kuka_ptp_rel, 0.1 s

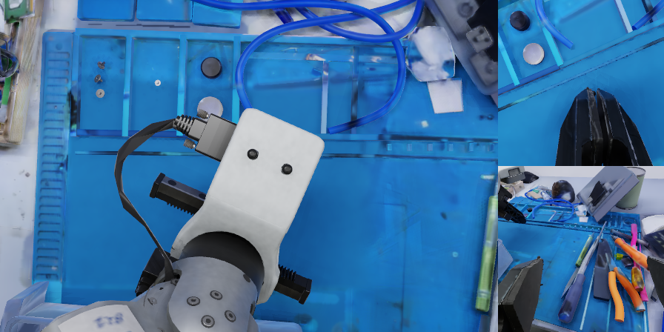R joints 43 -7 -21 -36 22 4 40, 168 -209 134, 92 27 -28, 26 -96 -4, 80. L joints -56 16 -38 24 -69 62 43, 346 9 28, 46 -16 -87, -38 -93 -3, 3. Camera 352 4 497, 1 2 -100, 3 -100 -2

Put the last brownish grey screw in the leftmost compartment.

L: PTP_REL {A1 0.56, A2 1.85, A3 0.80, A4 -0.33, A5 -0.06, A6 -0.57, A7 -0.52}
L: GRIP(0.0)
